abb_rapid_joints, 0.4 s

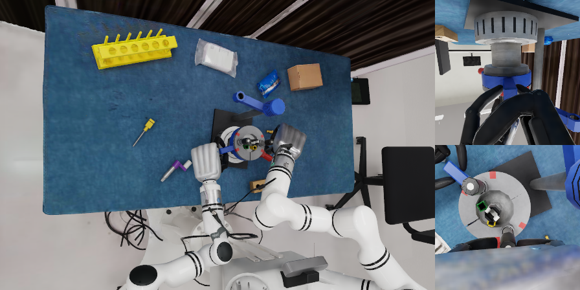R joints 115 -120 67 -45 20 115 268, 408 -23 193, 5 7 -100, 85 -53 1, 23, tips -10 98 117, -28 117 145, -26 72 85, -38 80 64, -56 81 57. L joints -19 -111 -23 -109 48 74 32, 385 92 118, 33 -92 -22, 94 33 1, 17, tips 21 98 106, 48 121 136, 41 79 83, 54 82 67, 68 86 54. Camera 345 507 967, 6 -42 -91, -1 -91 42
T_ROB_R: MoveAbsJ [115.1,-119.7,67.5,-44.8,20.1,114.7,268.2], vmax, fine, tool0;
T_ROB_R: g_MoveTo 23.3;
T_ROB_R: Set_thumb [-10.2,97.9,117.0];
T_ROB_R: Set_index [-28.4,117.3,144.6];
T_ROB_R: Set_middle [-25.9,71.6,85.4];
T_ROB_R: Set_ring [-37.6,79.9,64.4];
T_ROB_R: Set_little [-55.7,81.0,57.0];
T_ROB_L: MoveAbsJ [-18.9,-111.2,-23.5,-108.7,47.9,74.3,31.8], vmax, fine, tool0;
T_ROB_L: g_MoveTo 16.9;
T_ROB_L: Set_thumb [20.6,98.4,105.7];
T_ROB_L: Set_index [47.6,121.3,135.7];
T_ROB_L: Set_middle [40.6,79.3,83.0];
T_ROB_L: Set_ring [53.7,82.0,66.9];
T_ROB_L: Set_little [68.0,85.6,54.2];

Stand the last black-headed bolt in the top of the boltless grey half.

T_ROB_R: MoveAbsJ [103.7,-115.9,61.7,-68.7,18.4,116.1,263.9], vmax, fine, tool0;
T_ROB_R: g_MoveTo 29.9;
T_ROB_R: Set_thumb [-10.1,98.2,116.5];
T_ROB_R: Set_index [-28.4,116.9,144.5];
T_ROB_L: g_MoveTo 0.0;
T_ROB_L: Set_thumb [20.8,98.3,106.0];
T_ROB_L: Set_index [47.6,121.0,135.6];
